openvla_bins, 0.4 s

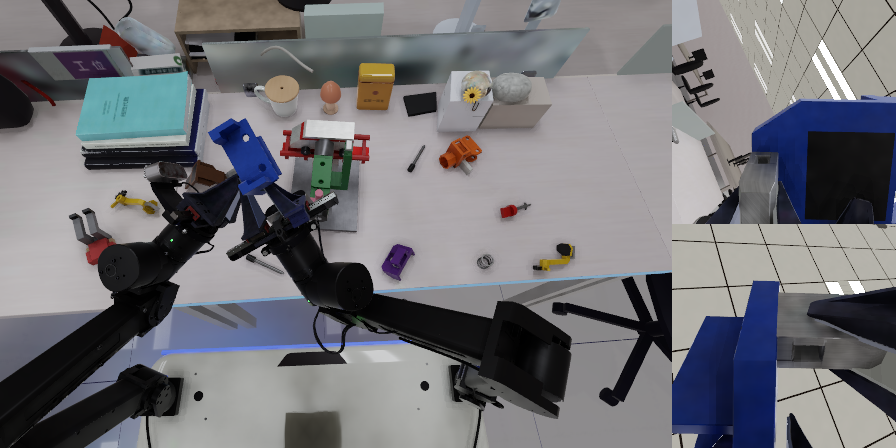R -112 -59 454, -49 -82 -28, -87 48 11, 22. L -140 -64 506, 71 -69 -13, -10 8 -99, 15. Camera 793, 1 -39 -92

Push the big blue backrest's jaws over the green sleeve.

150 156 139 133 137 129 66 128 128 127 129 129 128 0
